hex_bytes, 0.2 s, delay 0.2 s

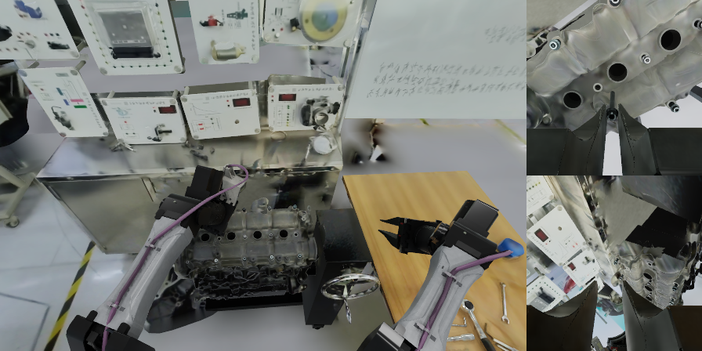R 311 589 386, -14 68 72, -17 70 -69, 23. L -120 638 425, 23 80 55, 87 8 -49, 10. Camera 888, -1 72 70, 100 1 0

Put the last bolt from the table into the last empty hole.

800800800800800800B8E7DC7E18358177D97DEFFF
